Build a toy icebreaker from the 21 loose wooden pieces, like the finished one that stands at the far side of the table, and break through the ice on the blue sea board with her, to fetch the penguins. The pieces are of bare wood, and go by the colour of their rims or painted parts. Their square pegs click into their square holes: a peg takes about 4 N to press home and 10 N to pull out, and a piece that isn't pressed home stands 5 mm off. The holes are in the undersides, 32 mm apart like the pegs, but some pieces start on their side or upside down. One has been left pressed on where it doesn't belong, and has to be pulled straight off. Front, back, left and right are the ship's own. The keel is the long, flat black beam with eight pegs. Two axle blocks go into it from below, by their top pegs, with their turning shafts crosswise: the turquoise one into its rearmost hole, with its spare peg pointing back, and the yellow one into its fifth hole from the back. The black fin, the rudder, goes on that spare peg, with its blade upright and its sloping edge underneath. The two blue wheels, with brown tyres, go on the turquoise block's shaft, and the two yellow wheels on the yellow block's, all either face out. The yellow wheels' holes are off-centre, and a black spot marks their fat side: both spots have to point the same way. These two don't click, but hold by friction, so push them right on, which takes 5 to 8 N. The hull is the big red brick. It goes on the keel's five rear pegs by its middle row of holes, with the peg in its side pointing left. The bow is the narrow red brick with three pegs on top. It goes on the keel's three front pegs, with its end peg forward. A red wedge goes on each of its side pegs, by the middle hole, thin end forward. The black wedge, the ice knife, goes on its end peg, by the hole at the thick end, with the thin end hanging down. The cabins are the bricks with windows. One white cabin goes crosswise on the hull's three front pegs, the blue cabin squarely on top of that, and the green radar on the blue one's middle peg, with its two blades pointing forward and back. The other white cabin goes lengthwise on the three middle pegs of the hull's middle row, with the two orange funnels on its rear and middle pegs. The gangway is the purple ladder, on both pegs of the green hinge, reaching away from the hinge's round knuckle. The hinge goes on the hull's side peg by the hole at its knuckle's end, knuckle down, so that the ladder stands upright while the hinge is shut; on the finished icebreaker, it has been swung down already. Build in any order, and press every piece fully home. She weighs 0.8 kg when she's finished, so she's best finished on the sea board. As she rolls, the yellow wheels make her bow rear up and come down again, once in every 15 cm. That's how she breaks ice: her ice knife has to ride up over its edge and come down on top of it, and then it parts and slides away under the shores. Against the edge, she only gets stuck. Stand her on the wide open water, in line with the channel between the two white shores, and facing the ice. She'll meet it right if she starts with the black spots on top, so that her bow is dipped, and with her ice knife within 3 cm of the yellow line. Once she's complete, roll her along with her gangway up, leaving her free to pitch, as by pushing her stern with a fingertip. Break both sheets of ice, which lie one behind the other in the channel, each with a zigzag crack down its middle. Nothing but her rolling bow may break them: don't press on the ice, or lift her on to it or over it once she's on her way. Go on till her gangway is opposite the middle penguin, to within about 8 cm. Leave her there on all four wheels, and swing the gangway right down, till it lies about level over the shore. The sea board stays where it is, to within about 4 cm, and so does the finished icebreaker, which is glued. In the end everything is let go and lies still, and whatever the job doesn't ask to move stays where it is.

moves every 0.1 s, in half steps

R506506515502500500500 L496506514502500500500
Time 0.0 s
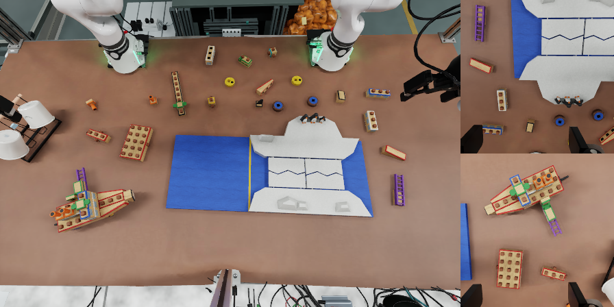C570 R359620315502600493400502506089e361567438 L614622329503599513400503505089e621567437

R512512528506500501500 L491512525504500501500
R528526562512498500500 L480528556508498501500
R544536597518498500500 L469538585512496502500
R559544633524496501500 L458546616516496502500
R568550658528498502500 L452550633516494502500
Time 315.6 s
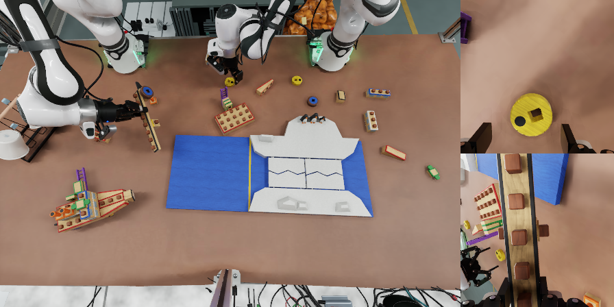C570 R411692364564566538431572491032e361570430 L495728428502600500433501575074e578580441

L484536496
L484530496
L482524496
L482520496
L484518498
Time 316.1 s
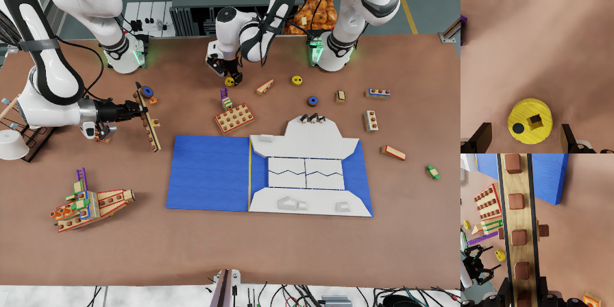C570 R411692364564566538431572491032e361570430 L494730428501600500433500574074e576581440

L490514499
L494508501
hold
hold
L502496498
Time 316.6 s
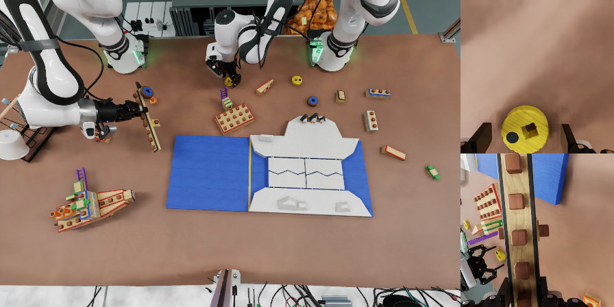C570 R411692364564566538431572491032e361570430 L493732428500600500433500574074e574583440

L504496499
L504496499
L504496501
L504496501
L504496501
L504496501
L504496501
L504496501500500500460
L504496501500500500460
L504496501500500500460
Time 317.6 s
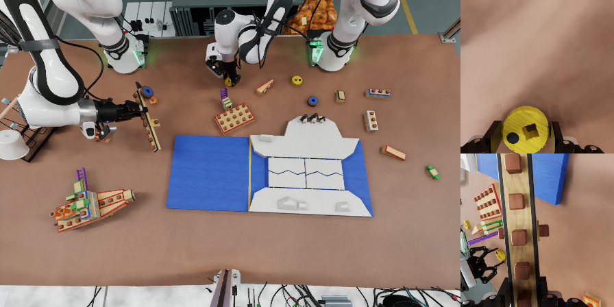C570 R411692364564566538431572491032e361570430 L493732428500600500433500574052e574583440

L504496501500500500460
L504496501500500500460
L504496501500500500460
L504496501500500500460
L504498501
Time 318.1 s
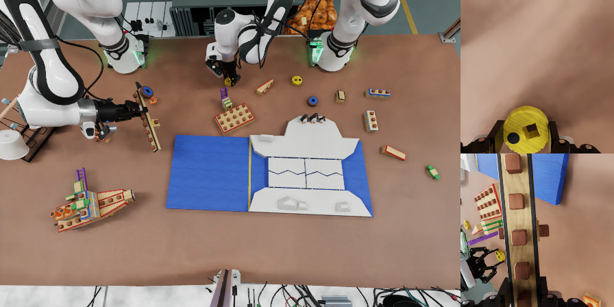C570 R411692364564567538431572491032e361570430 L493732428500600500433500574049e574583440

L506498501
L504500501
hold
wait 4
R511496506498496500490 L500484500
R525492509496492499490 L500466500
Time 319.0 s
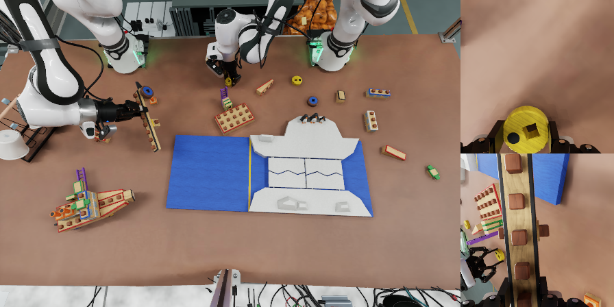C570 R411692364564566538431572491032e361570430 L493732428500600500433500574049e575582440

R556482520494484499490 L500426498500502500490
R583472527492478499490 L504390497500504500490
R618460536488468496490 L509348491498510500490
R642450541486462496490 L512320485498514502490
R658442541487460492490 L516306484498518502490
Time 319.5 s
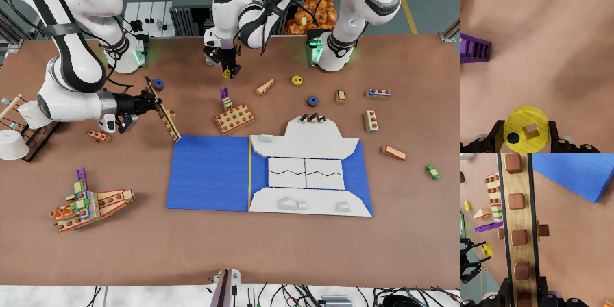C570 R425688370558568545434572477032e365569433 L492714424499600497435502576049e585575443

R664440540489460490490 L516302486498520502490
R664440538491460489490 L516306486498522502490
R663440536492462487490 L510310487498522502490
R657446531496462487490 L505324478494534501490
R652452526498464486490 L500338468488548502490
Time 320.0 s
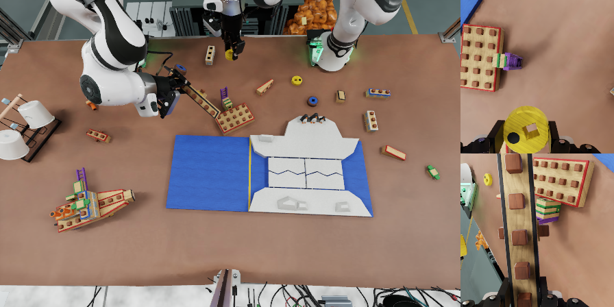C570 R457675382547570554448571453032e372569435 L496674418496599489447507584049e606566454

R633464518500468486490 L498374453480566501490
R616474509502472488490 L500404439472578500490
R587486499505480491490 L502440436470580500490
R566492493505486493490 L504466438470578500490
R544498488507492495490 L503488444470572500490
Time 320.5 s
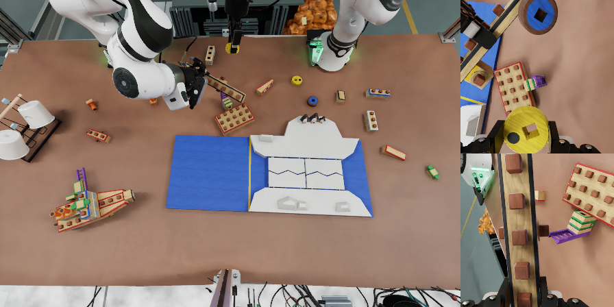C570 R473669386542569559460573444032e376571430 L497658407488596474488524596049e616564459

R528502486504496497490 L505498450470568498490
R522502487 L507500448465570493490
R518504488 L505496444459576491490
R518502488 L506494440455576488490
R517504490 L506494438454574484490
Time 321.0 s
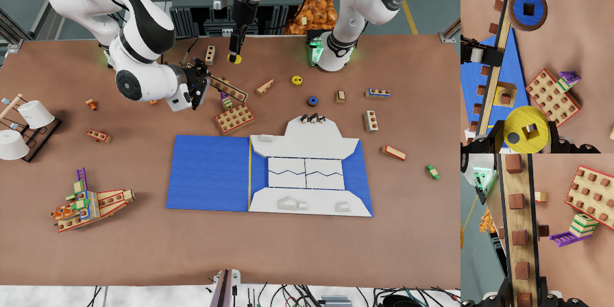C570 R475669386541568560461573444032e376572428 L499658395478588458530547583049e620564461

R515504490 L509494435452572482490
R513504494 L509492431450572479490
R507504495 L509492433456564480490
L509492435462554481490e497500506
L505490446472540486490e494500503
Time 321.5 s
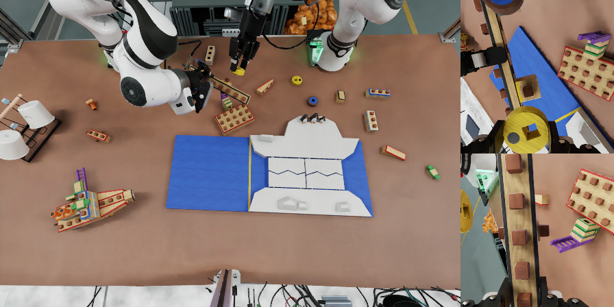C570 R477670384542567562462574445032e377574425 L502659383469577444563561548049e622564461

R498496502 L502490454479530489490
R496496501 L495490475487520492490
R496498501 L489490489493514495490
R496498501 L486490498496510497490
R496498501 L486490500498508500490
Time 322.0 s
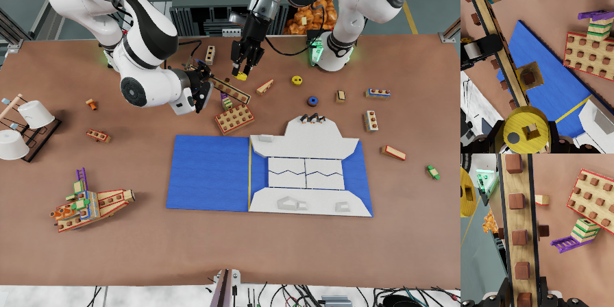C570 R477670384542567562462575445032e377574424 L503659378467574442569561539049e621564461

R496498501 L486492500498506500490
R496498501 L488492498498506500490
R496498501 L488492496
R496500503 L491492495
R496500503 L493494495
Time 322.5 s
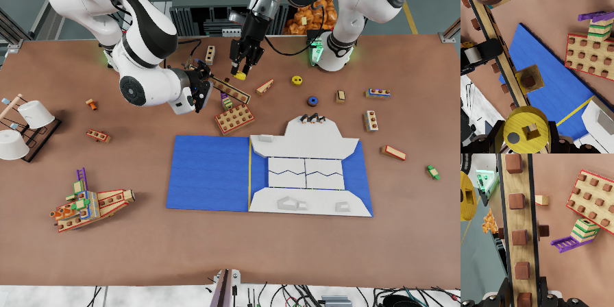C570 R477669384542567561461574445032e377573425 L502658379466574442570561537049e621564461

R497502504 L495496495
R497504504 L494498497
R498504502 L496500499
hold
hold
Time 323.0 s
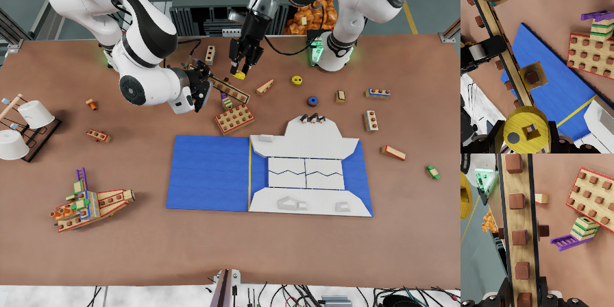C570 R476670385541567561461574445032e377573425 L502657378465574442570561536049e621564461

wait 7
L487510508500498502490
L473518519501498504490
L457530533501498508490
L444538541500496512490
L448540525501496510490
L457538508501498508490
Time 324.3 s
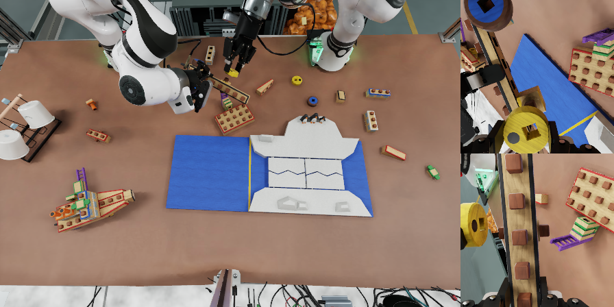C570 R476670385541567561461574445032e377573425 L495662385463572441567564536049e617564460

L471526494
L483514488
L489504492
L492498497
L494496501
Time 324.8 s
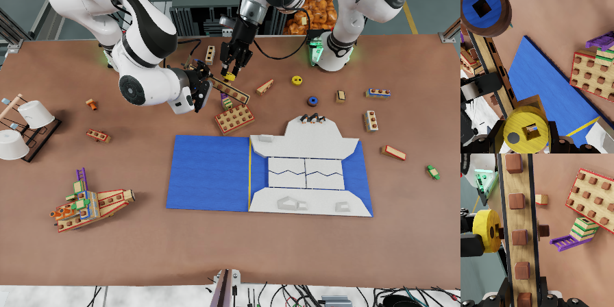C570 R476670384542567561461574445032e377573425 L493665383463572441567565537049e613565457

L496498501
L496498501
hold
hold
hold
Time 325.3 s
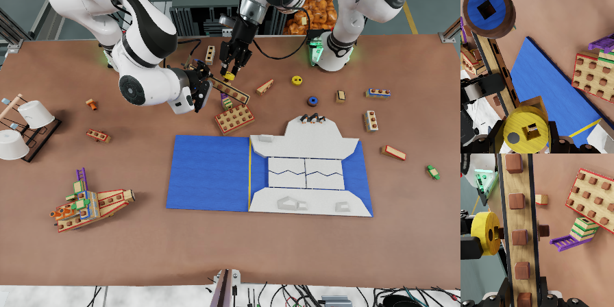C570 R476670384542567561461574445032e377573425 L493665383462571441566566537049e613565456

hold
L498504498
L497506496500498498490
L495508493
L493510493
L493512491
L493514489
